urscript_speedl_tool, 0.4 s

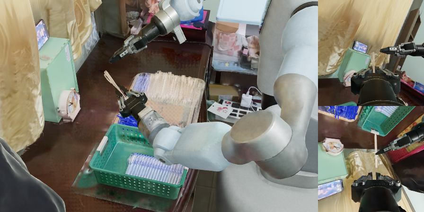R -144 644 1009, -78 39 -49, 37 -35 -86, 13. L -132 713 966, -56 -4 83, 78 -38 51, 9. Camera 954, 0 63 77, 100 0 0

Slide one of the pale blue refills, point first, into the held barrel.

speedl(in_tool([0.027, -0.074, -0.089, 0.29, 0.04, 0.39]), a=5) # right
rq_move(221) # right
speedl(in_tool([0.000, 0.000, 0.000, 0.00, 0.00, 0.00]), a=5) # left
rq_move(255) # left
